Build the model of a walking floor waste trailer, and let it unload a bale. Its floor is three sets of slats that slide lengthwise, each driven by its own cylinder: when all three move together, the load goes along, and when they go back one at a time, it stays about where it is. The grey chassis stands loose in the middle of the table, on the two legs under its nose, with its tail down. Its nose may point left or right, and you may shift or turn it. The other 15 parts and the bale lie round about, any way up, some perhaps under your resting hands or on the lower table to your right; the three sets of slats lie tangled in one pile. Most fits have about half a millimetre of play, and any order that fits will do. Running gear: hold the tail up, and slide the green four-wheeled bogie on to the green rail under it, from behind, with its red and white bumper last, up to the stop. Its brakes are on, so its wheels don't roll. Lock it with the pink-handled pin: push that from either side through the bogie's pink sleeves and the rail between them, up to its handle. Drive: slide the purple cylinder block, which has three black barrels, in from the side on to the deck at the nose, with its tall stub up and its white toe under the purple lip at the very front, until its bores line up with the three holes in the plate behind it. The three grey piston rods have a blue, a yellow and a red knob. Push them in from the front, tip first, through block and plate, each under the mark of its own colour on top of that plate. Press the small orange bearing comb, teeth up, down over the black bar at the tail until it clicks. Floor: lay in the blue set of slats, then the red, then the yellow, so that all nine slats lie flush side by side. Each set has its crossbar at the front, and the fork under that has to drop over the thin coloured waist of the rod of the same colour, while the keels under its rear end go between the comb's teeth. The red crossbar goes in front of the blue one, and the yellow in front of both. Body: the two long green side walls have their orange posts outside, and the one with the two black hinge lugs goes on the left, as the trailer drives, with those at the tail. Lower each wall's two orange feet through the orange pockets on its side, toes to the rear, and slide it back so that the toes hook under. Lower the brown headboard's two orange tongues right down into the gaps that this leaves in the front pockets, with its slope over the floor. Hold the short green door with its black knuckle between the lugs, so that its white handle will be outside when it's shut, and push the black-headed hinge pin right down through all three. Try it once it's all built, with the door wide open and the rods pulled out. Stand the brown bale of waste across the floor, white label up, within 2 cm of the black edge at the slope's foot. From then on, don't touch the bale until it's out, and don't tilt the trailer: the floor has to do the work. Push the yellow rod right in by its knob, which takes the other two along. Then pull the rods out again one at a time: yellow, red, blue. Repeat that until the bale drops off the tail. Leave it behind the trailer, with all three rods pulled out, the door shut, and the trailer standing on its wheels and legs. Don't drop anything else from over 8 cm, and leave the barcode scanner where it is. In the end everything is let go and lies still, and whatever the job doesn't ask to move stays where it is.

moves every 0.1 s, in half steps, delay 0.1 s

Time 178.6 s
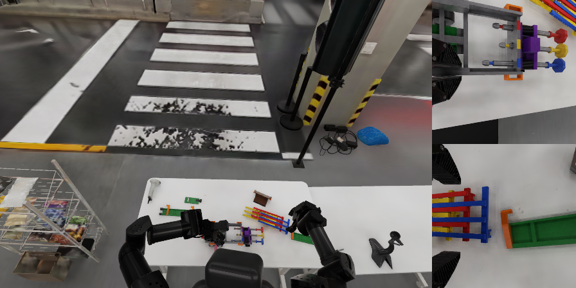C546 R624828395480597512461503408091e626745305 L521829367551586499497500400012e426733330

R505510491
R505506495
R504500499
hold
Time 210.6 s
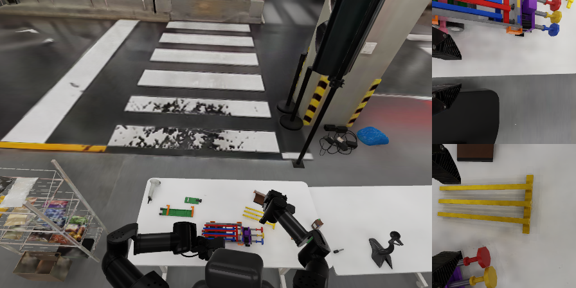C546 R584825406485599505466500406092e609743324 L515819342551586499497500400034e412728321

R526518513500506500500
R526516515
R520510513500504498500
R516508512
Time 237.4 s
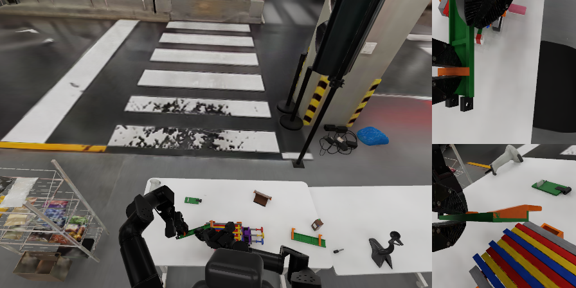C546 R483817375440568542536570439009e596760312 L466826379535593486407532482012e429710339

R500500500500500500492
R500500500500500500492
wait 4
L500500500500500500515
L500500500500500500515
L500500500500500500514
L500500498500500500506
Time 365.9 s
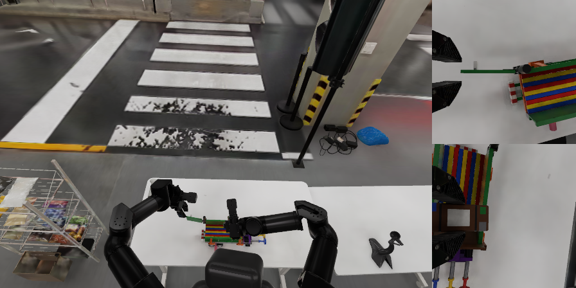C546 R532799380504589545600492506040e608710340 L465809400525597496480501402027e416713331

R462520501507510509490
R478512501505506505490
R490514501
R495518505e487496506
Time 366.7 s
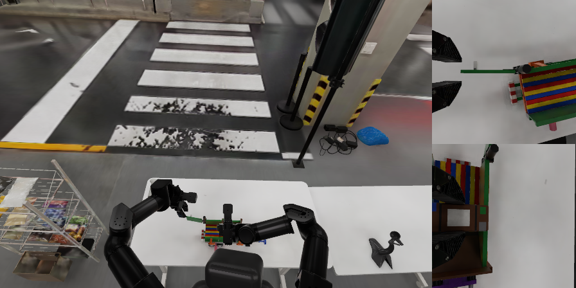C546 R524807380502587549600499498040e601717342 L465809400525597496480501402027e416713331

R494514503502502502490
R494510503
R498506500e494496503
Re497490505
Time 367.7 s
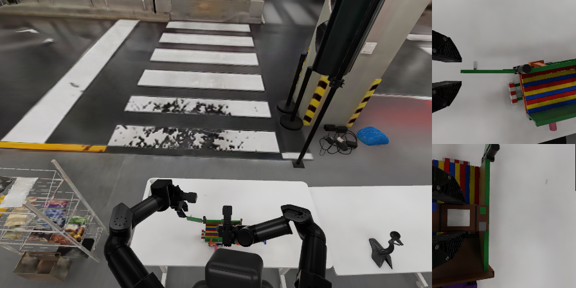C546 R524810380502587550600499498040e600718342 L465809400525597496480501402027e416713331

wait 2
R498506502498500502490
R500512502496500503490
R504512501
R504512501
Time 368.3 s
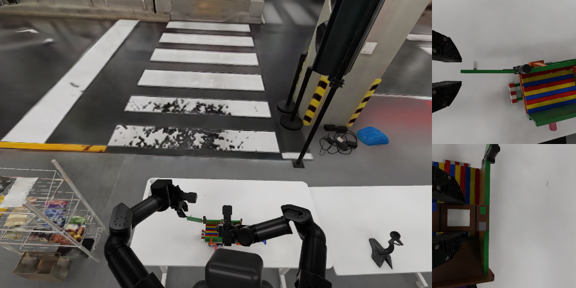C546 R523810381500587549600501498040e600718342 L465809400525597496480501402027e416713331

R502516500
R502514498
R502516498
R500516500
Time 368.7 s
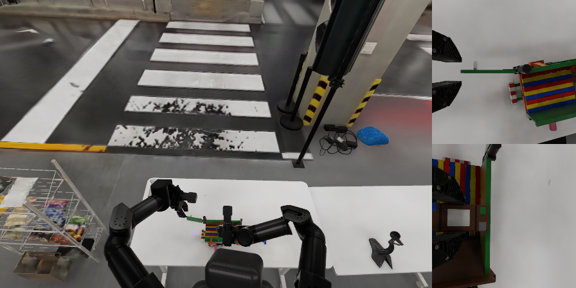C546 R523813381500587549600501498040e599719342 L465809400525597496480501402027e416713331

R502516500
R502516498
R502516498
R502514498
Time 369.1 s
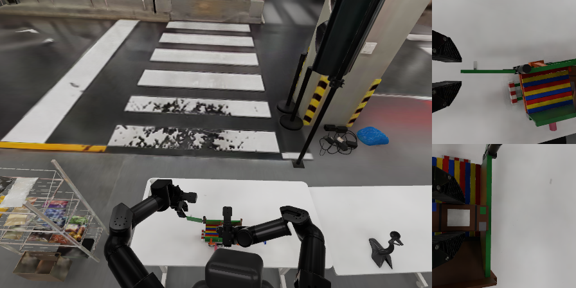C546 R523815381500587549600501498040e599720342 L465809400525597496480501402027e416713331

R502516500
R502516500
R502516498
R500516498
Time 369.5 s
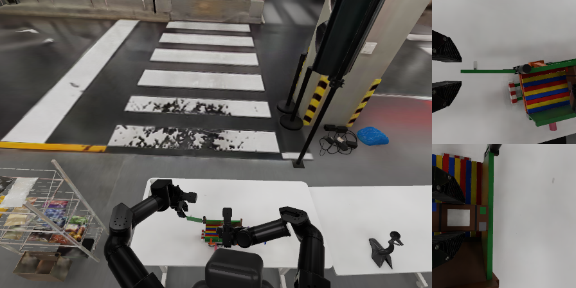C546 R523817381500587549600501498040e598721342 L465809400525597496480501402027e416713331

R500516498
R502514498
R502516500
R502518500
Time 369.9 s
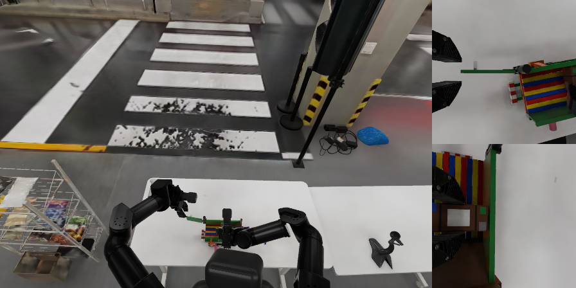C546 R523820381500587549600501498040e597723341 L465809400525597496480501402027e416713331

R502516498
R502508498
R502504498
R502504498
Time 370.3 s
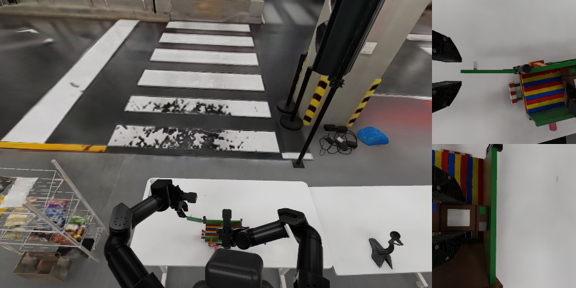C546 R523822381500587549600501498040e597724341 L465809400525597496480501402027e416713331

R502504498
R502504498
R502504498
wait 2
R502502498498498500515
R502502498498500500515
R502500500500500500514
R502498502500500500507
R500468500
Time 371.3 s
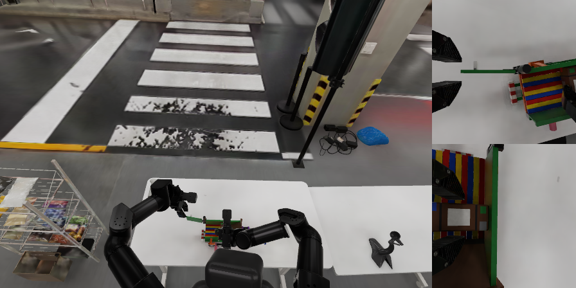C546 R523822381500588548600501498053e597723341 L465809400525597496480501402027e416713331

R500436502
R501414506502500502471
R506414501500500502471
R531410488492500501477
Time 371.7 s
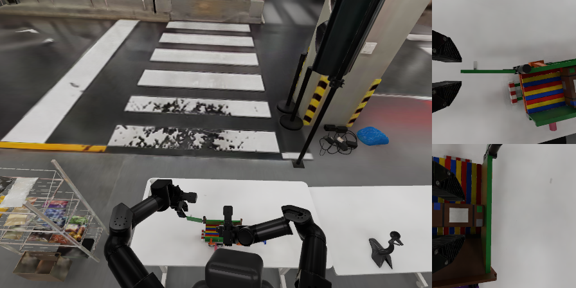C546 R525811380501588547600500498041e602717341 L465809400525597496480501402027e416713331

R552404481488500502491
R563426487488500502500
R563454489486498502500
R565470491486500500500
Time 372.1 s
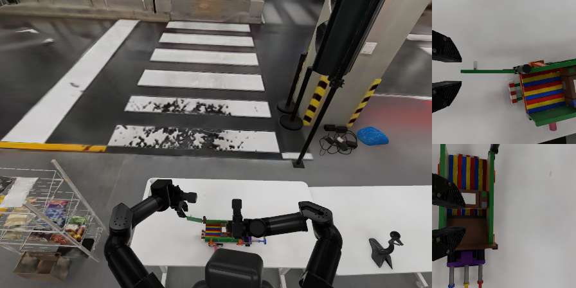C546 R536797376500592538600500498026e614707338 L465809400525597496480501402027e416713331

R538478499494500501500
R536498501492500501500e531496478
R554514499486498502500
R573518504486502500500
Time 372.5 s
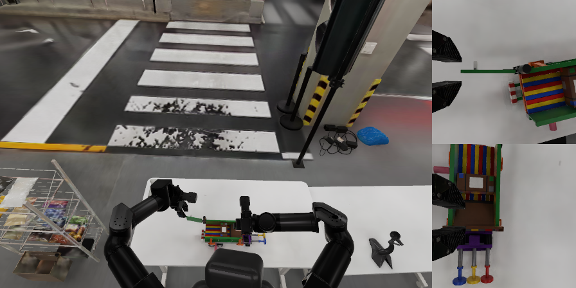C546 R545795374500595531600500499026e622703332 L465809400525597496480501402027e416713331

R549508505492502499500
R547512504490502499500
R559518500486500502500
R575522504486502500500
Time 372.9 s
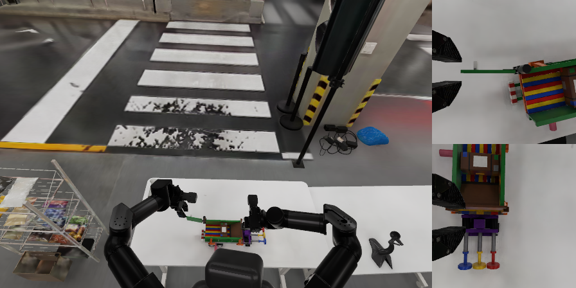C546 R556798374500598522600501499026e627702328 L465809400525597496480501402027e416713331

R549514505492502499500
R543522506492502499500e509512489
R549532505488500502500e507518491
R564542508486502500500
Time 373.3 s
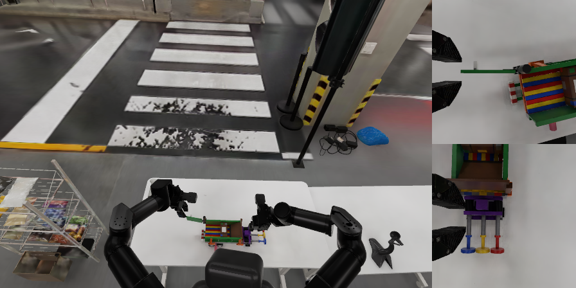C546 R567803374500599514600500499026e630703325 L465809400525597496480501402027e416713331

R542526508492502499500
R534534510494502499500
R534550510492498501500
R542560508492500499500
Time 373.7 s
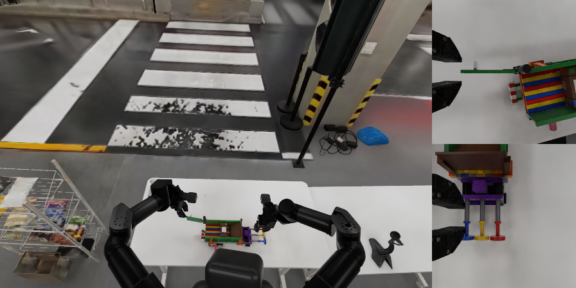C546 R576810376499600507600501498026e630705325 L465809400525597496480501402027e416713331

R531542506494502499500
R521534505
R517532508496500499500
R517532504
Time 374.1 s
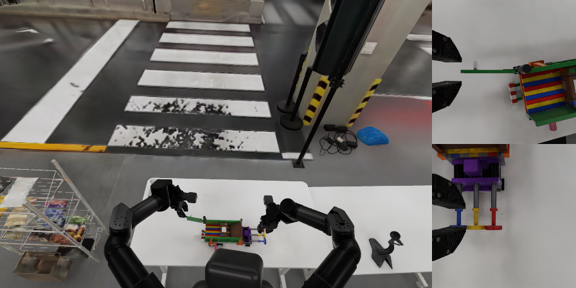C546 R581819378500600504600500497026e628708327 L465809400525597496480501402027e416713331

R513526504496500501500
R512522502
R508516503
R506514503
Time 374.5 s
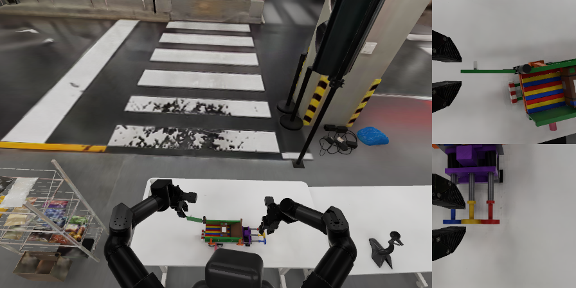C546 R584824379500600501600501497026e625710329 L465809400525597496480501402027e416713331

R505514503498498500500
R506514501
R506514501498500498500e494516501
R504510499e496514501
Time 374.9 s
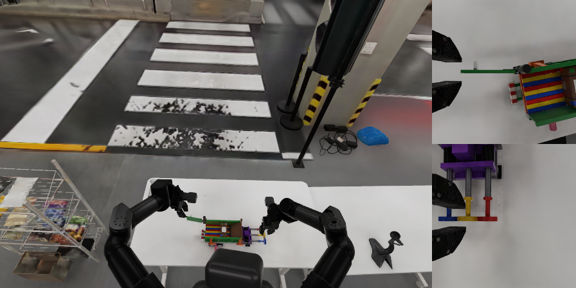C546 R586826379500600500600500498026e624711329 L465809400525597496480501402028e416713331

hold
R497498505
R496498503
R496498503
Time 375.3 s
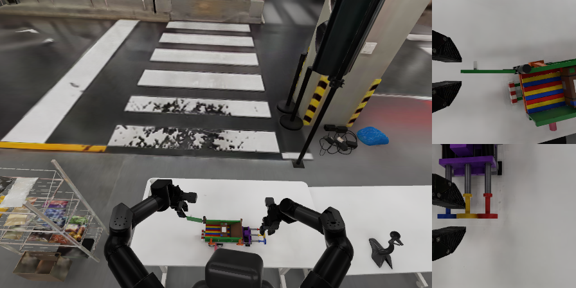C546 R586827379500600500600500497026e624713329 L465809400525597496480501402028e416713331

hold
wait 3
L506498501501516504473
L512496502503530506473
L517494506503536508481
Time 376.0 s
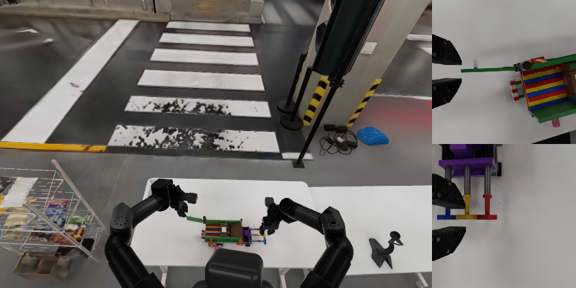C546 R586827379500600500600500497026e624712329 L466809400523597494473501404011e417713332

L513494506503536508500
L515494506503536508500
L511494507503534508500
L513494506503536508500
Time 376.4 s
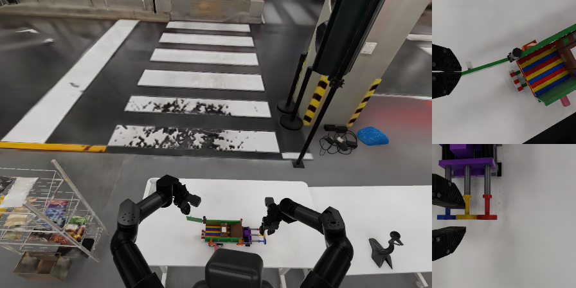C546 R586827379500600500600500497026e624712329 L469808401516598491449501414000e423712335

L513494506503536508500
L513494506503536508500
L511494509503536508500
L513494508503536508500
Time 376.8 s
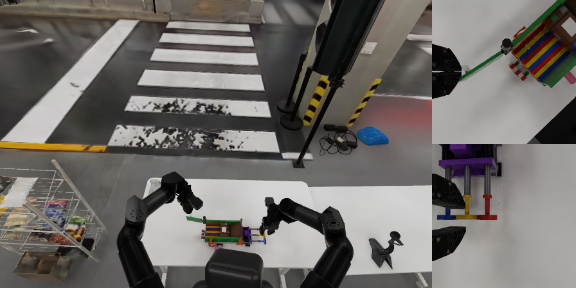C546 R586827379500600500600500497026e624712329 L471807401509599490428499431000e429712339

L513494508503534508500
L511494507503534508500
L511494507503536510500
L513494508503536510500
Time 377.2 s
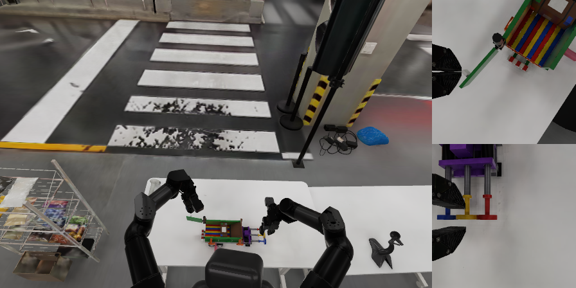C546 R586827379500600500600500497026e624712329 L474806402501600491413496451000e436711342

L515494508503536508500
L513494508503536508500
L513494508503534508500
L515494508505534507500
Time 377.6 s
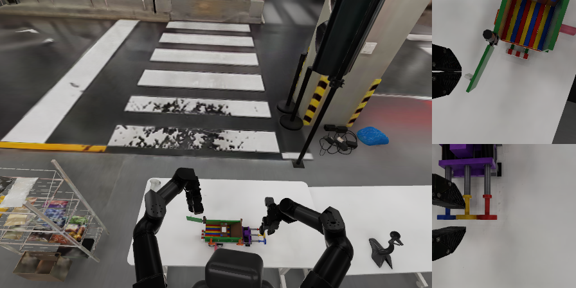C546 R586827379500600500600500497026e624712329 L477805403493600494403491476000e445711345

L513494508505536507500
L513492506503536508500
L513492508503534508500
L507494507501520504500
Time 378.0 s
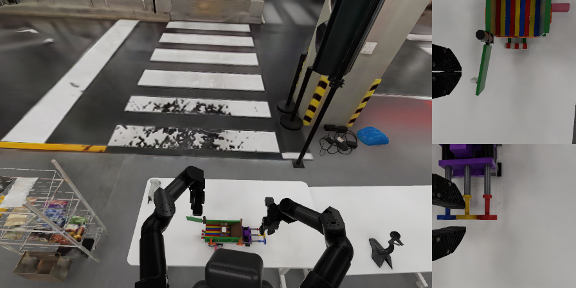C546 R586827379500600500600500497026e624712329 L480804405487599499401487501000e453709346

L511494505501520504500
L509496507503528508500
L512496502503522504500
L506496501500508502500
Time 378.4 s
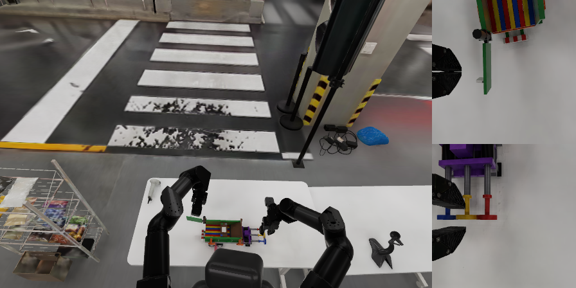C546 R586827379500600500600500497026e624712329 L482804405483599503403483518000e460708347

L498498502
hold
Le492500499
Le492500499
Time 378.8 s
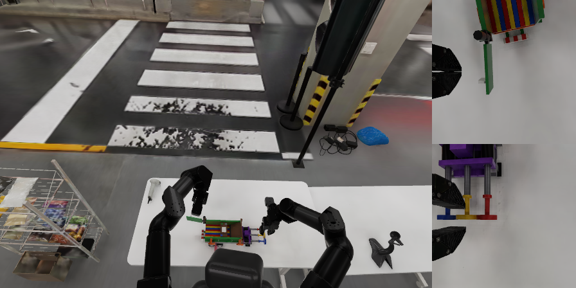C546 R586827379500600500600500497026e624712329 L482803406483598503404482519000e461708347

Le492500499
Le490498499
Le490498499
R496518501 Le490498499
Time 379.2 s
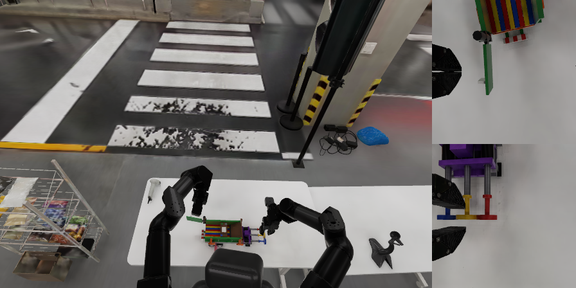C546 R586827379500600500600500497026e623713330 L482803406483598503404482520000e462708347

R494538503500496500500 Le490498499
R492538497 Le490498499
R493528495 Le490498499
R479514497 Le490498499
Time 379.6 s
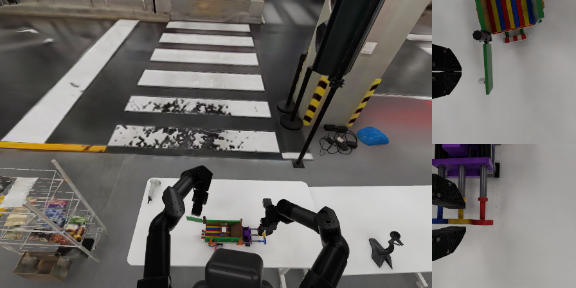C546 R584832380500600500600500500026e621715331 L482803406483598503404482520000e462708347

R467508496 Le490498499
R455504494 Le490496499
R447502493 Le490496499
R451502493497500506500 Le490496499
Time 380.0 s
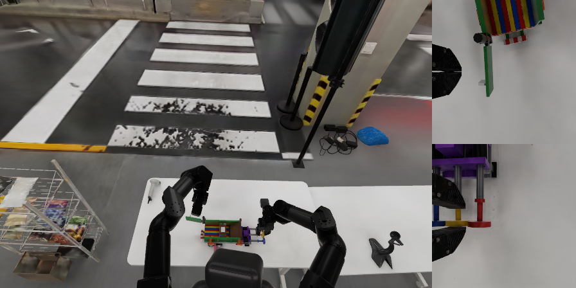C546 R581833381503600501600497499026e618716333 L482803406482598503404482520000e462708347

R460502491 Le490496499
R473502494 Le490498499
R477502495 Le490498499
R475502495 Le490498499
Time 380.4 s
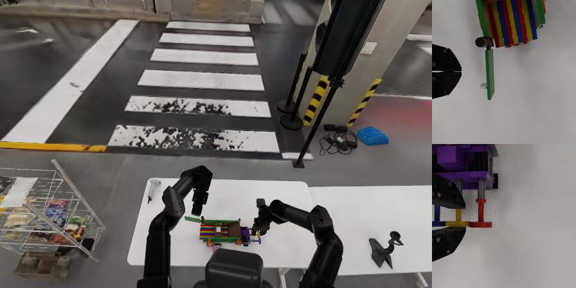C546 R575833380501600500600499499026e616717334 L482803406483598503404482520000e462708347

R475502495e498512498 Le490498499
R479502495e499512496 Le490498499
R481502494 Le490498499
R487502496 Le490498499
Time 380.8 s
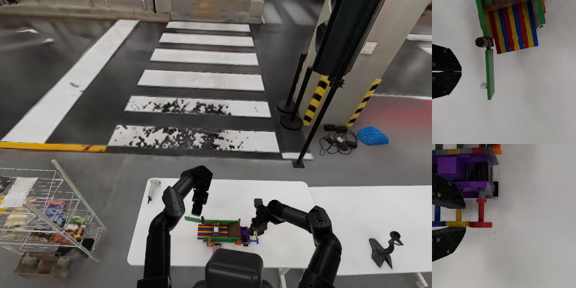C546 R571833380501600500600499499026e615719334 L482803406483598503404482520000e462708347

R489502495 Le490498499
R491502495 Le490498499
R493502495 Le490496499
R493502495 Le490496499
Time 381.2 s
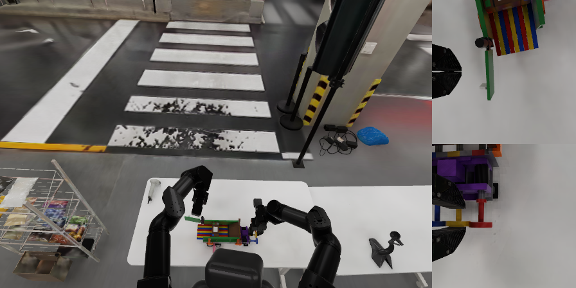C546 R571833380500600500600500499026e615719334 L482803406483598503404482520000e462708347

R495502495 Le490496499
R495500495 Le490496499
R497500496 Le490498499
Le490498499
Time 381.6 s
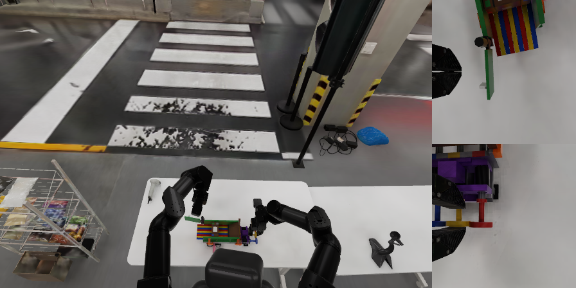C546 R570833380500600500600500499026e615719334 L482803406483598503404482520000e462708347

Le490498499
Le490498499
Le490498499
Le490498499
Le490498499
R518500500 Le490498499
R538500501 Le490498499
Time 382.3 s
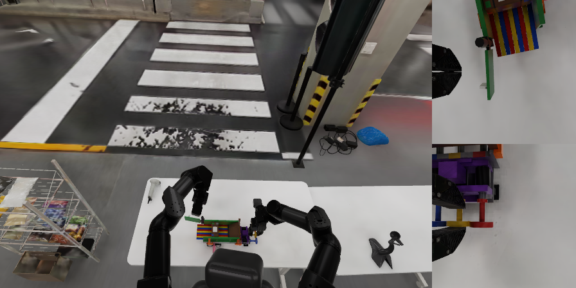C546 R570833380500600499600500499026e615719334 L482803406483598503404482520000e462708347

R555500505 Le490498499
R564500511 Le490498499
R560498510 Le490498499
R560498508 Le490498499
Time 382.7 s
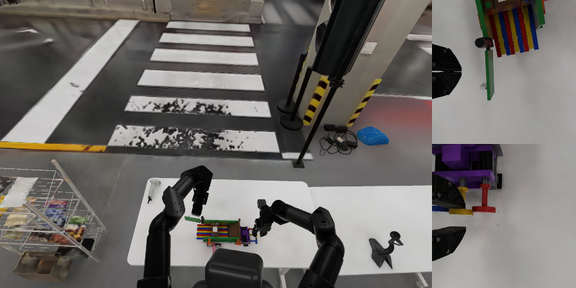C546 R577834379498600498600502500026e618718332 L482803406483598503404482520000e462708347

R552500509 Le490498499
R544500508 Le490496499
R533498508 Le490496499
R527498508503502495500 Le490496499
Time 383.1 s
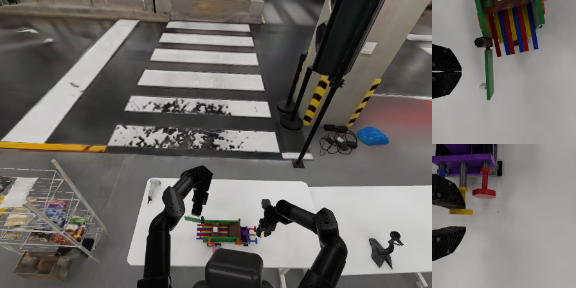C546 R582834379498600498600502499026e620717331 L482803406482598503404482520000e462708347

R515486510 Le490498499
R509472509 Le490498499
R506468513 Le490498499
R504470516 Le490498499
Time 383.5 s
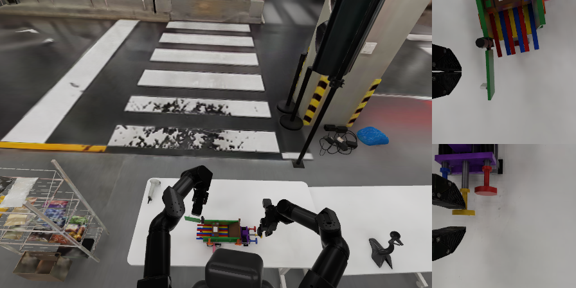C546 R583831379499600499600501499026e621716331 L482803406483598503404482520000e462708347

R486482530 Le490498499
R468490545e463514523 Le490498499
R455494553e450520531 Le490498499
R456498550 Le490498499
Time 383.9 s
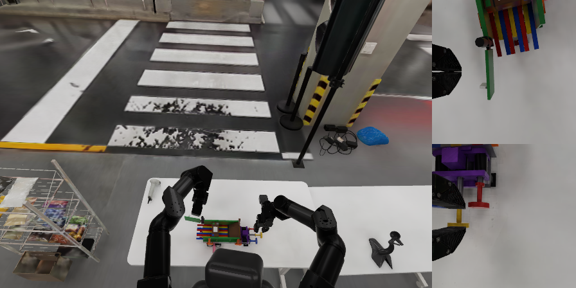C546 R577828384499600499600501500026e617716333 L482803406482598503404482520000e462708347

R480504533 Le490498499
R502508516 Le490496499
R517518506 Le490496499
R513526506 Le490496499
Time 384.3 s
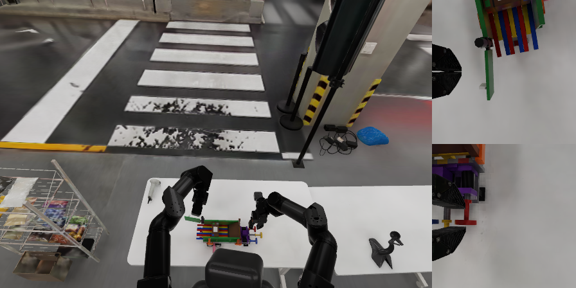C546 R571829388498600499600502499026e611719337 L482803406483598503404482520000e462708347

R517526506 Le490496499
R521522507 Le490498499
R540510509 Le490498499
R551504505 Le490498499
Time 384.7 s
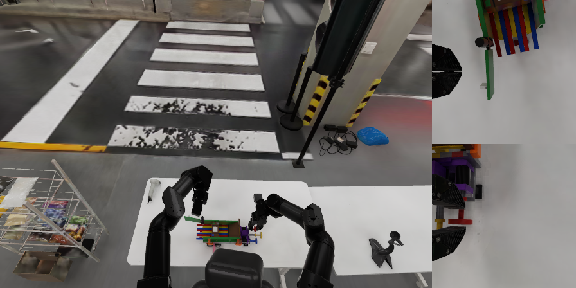C546 R571833388498600499600502499026e609721337 L482803406483598503404482520000e462708347

R549500507 Le490498499
R544498508 Le490498499
R542498508 Le490498499
R545498508 Le490498499
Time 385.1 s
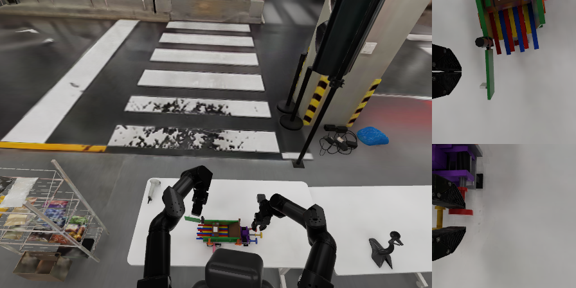C546 R577834388498600499600502500026e611720336 L482803406482598503404482520000e462708347

R538498509 Le490498499
R536498509 Le490498499
R531498508 Le490496499
R533498508 Le490496499
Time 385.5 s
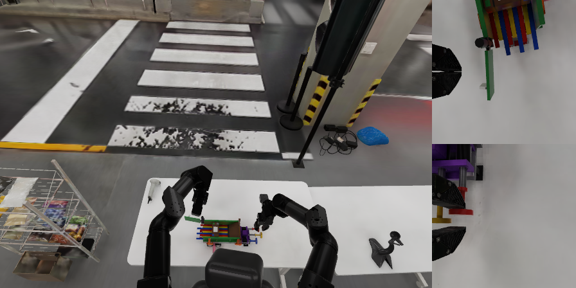C546 R580834388498600499600502499026e612720336 L482803406483598503404482520000e462708347

R533498508 Le490496499
R533498508 Le490498499
R527498508 Le490498499
R523498509 Le490498499
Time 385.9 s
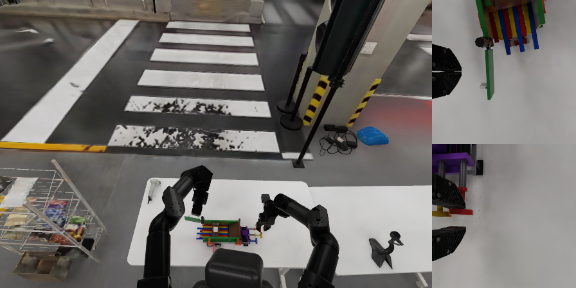C546 R583834388498600499600502499026e613719335 L482803406483598503404482520000e462708347

R521498509 Le490498499
R519498507 Le490498499
R519498507 Le490498499
R517498508 Le490498499
